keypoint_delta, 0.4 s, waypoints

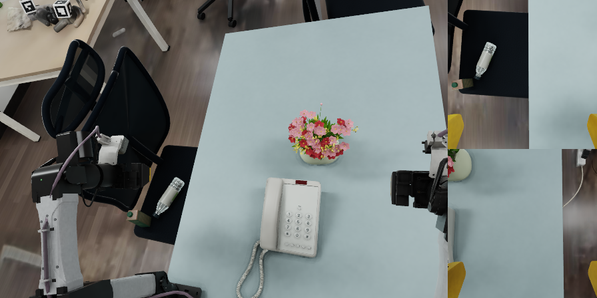R 190 655 234, 7 88 47, 98 2 -18, 94. L -498 662 372, 8 89 44, 98 1 -18, 94. Camera 974, -28 82 49, 95 33 0

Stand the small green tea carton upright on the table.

L494537511461505520483497481
